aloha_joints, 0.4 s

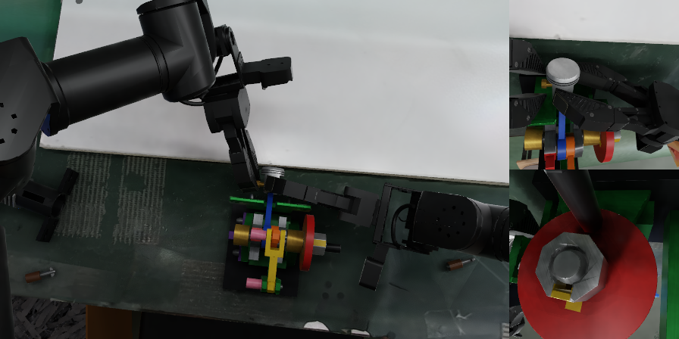R joints -84 -51 139 -106 41 0 -34, 339 -12 39, 20 95 -24, -8 26 96, 40. L joints -90 19 -115 -72 61 44 -77, 344 29 41, -66 -30 -69, -73 2 69, 24. Camera 203 9 893, 18 2 -98, 9 -100 0
[-1.573, 0.337, -2.012, -1.251, 1.062, 0.769, -1.343, 0.23, -1.462, -0.895, 2.423, -1.841, 0.719, -0.002, -0.602, 0.37]

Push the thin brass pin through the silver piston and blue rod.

[-1.575, 0.350, -2.015, -1.259, 1.059, 0.764, -1.345, 0.25, -1.462, -0.895, 2.423, -1.841, 0.719, -0.002, -0.602, 0.00]
